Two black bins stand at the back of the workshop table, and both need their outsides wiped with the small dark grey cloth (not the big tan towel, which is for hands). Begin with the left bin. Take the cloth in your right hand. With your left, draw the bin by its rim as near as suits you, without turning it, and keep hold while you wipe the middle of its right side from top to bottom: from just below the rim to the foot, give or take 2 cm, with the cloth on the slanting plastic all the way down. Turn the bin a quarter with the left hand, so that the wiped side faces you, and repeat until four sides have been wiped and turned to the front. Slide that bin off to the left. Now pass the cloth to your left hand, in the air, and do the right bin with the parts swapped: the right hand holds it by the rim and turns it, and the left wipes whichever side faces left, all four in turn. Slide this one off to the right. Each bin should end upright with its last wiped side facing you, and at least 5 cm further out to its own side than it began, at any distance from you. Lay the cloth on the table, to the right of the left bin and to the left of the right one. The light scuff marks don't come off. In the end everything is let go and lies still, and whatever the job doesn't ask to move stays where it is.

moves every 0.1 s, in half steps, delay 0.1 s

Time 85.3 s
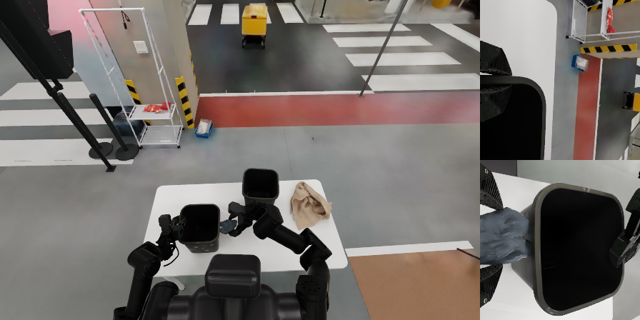C550 R476770358439579501501499600069e572743312 L412773374500554584600493504010e394757246

R492514496 L504502498
R492528496 L504502500
R492552492 L504502500
R490568490 L506502500
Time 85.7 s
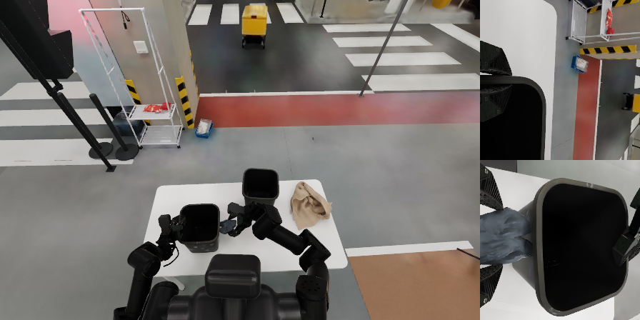C550 R475775359439579503501497600069e572745310 L412773374500554584600493504010e394757245

R489582486 L504502500
R489588486 L504502500
R487590487 L504502500
R487590487 L504502500
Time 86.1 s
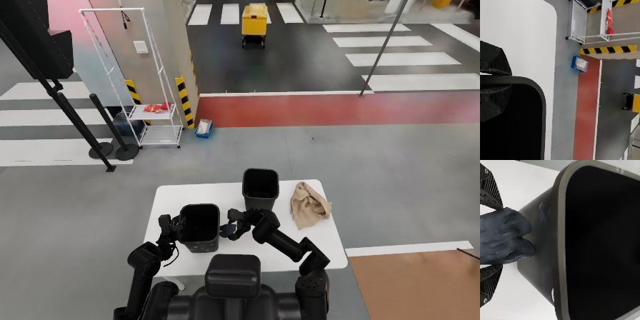C550 R475792359439579503501497600069e571751304 L412773374500554584600493504010e394757245

R487588487 L504502500
R487588487 L504502500
R487582487 L504502500
R487576487 L504502500
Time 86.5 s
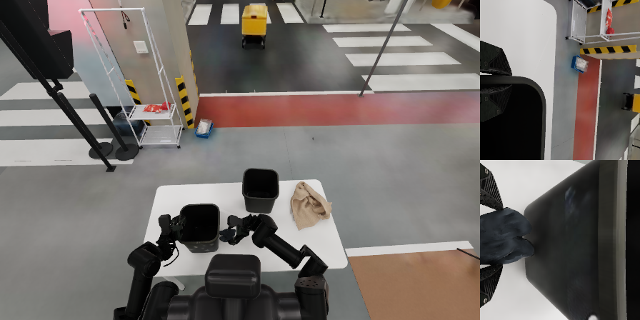C550 R473810359439579502501498600069e570755299 L412773374500554584600493504010e394757245

R487558489 L504502498
R489544488 L504502498
R490520490 L504502500
R494506490 L504502500
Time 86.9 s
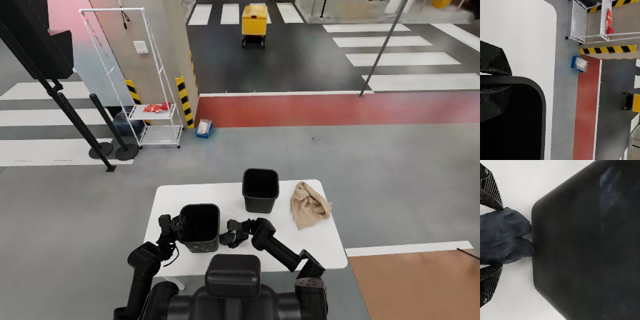C550 R472819358439579502501499600069e569757296 L412772374500554584600493504010e394757245

R510488490 L504498500
R525476483 L502496498
R551454480 L504496506500508500490
R571440477 L503496514500514500490
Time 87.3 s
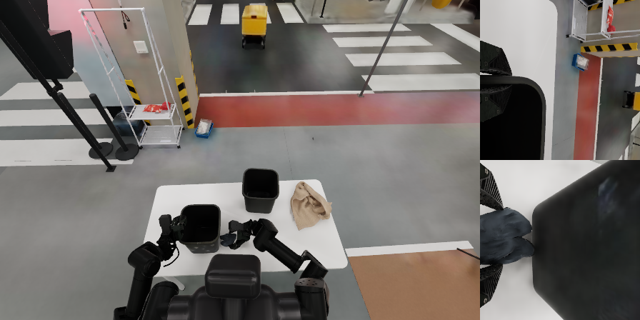C550 R477814355439579501500499600069e573756295 L415773374504554584600492500010e392755247

R559432487 L503494526500524502490
R538432492 L510494534500534502490
R518434495 L514494539502542502490
R514438499 L518492543502546502490
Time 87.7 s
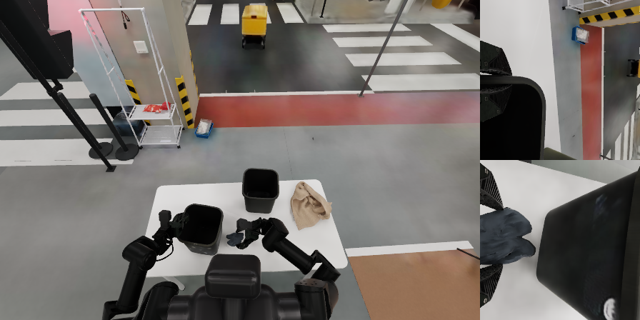C550 R486801353439579501500499600069e581753294 L420772379526554580596491474010e382748252

R510442500 L522494541502546504490
R510442500 L526494541502546504490
R510442500 L530496535502548502490
R510442500 L532496533502548502490
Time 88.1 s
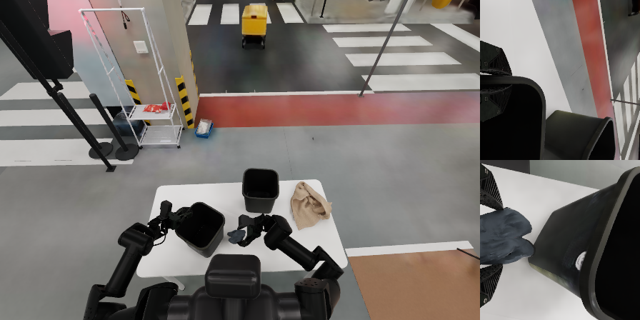C550 R488790353439579501500499600069e584750296 L428772385554554565580491441010e373737264

R510442500 L535494528502546502490
R508440500 L539494526502546502490
R508440500 L541494520502548502490
R510440500 L543494518502548502490
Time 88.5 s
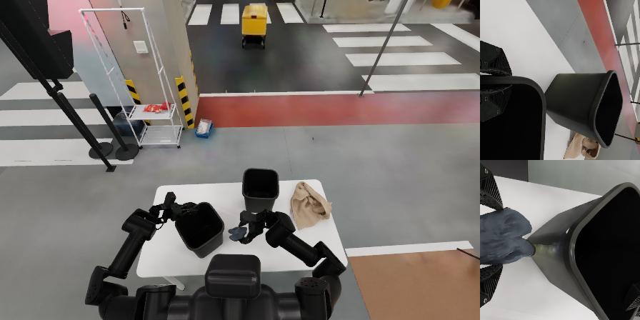C550 R490779352439579501500499600069e585746300 L437773388573555540553492415010e374733279

R510450500 L545494512502548500490
R508456502 L546494508502548500490
R504476500 L540494506502542500490
R500490502 L536494504504538500490
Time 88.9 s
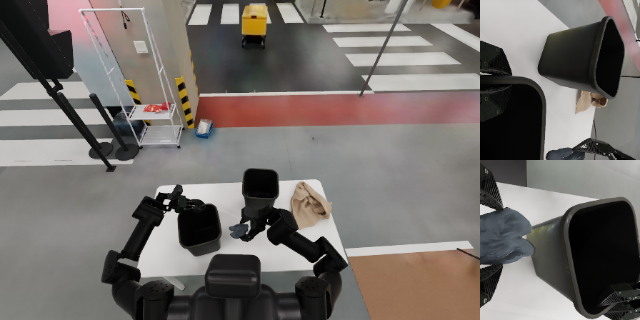C550 R491770352439579501500499600069e586743303 L448772387583554511519491402010e381733294

L524498503504528500490
L516500507502518502490
L504502508502508502539
L500502508502500500539
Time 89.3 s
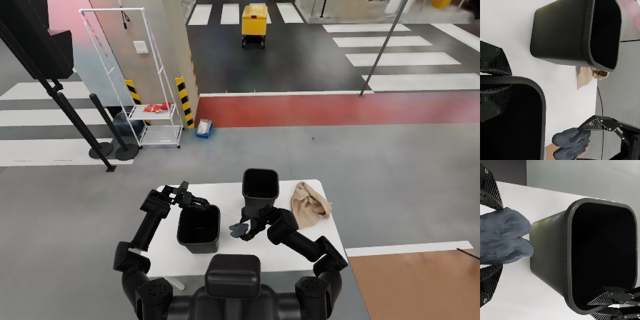C550 R491770353439579501500498600069e585743304 L452773387584554498503492400015e386732302

R494500500 L494478506500494500533
R488500505 L492454506502490500515
R478500509 L478426503504474500505
R471500515 L466412498502458500500
